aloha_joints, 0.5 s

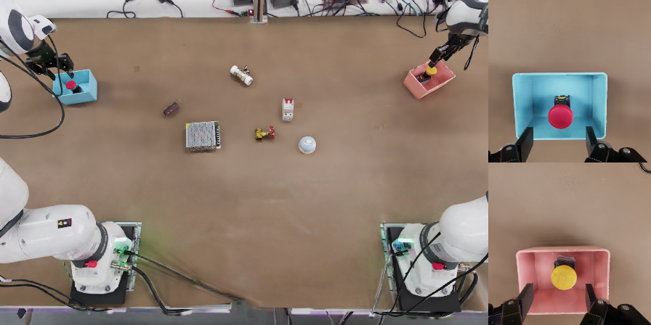R joints -9 28 -2 -100 -1 129 -39, 645 -662 129, -2 -1 -100, 47 -88 0, 61. L joints 12 24 8 -108 -6 132 13, 591 726 132, -1 1 -100, 16 -99 -1, 60. Camera -69 40 1031, 33 2 -94, 0 -100 -2
[0.202, 0.423, 0.144, -1.889, -0.097, 2.305, 0.219, 0.70, -0.165, 0.497, -0.043, -1.744, -0.011, 2.245, -0.687, 0.71]

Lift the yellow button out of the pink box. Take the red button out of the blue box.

[0.213, 0.445, 0.136, -1.891, -0.118, 2.340, 0.239, 0.71, -0.181, 0.503, -0.030, -1.761, 0.007, 2.283, -0.725, 0.71]
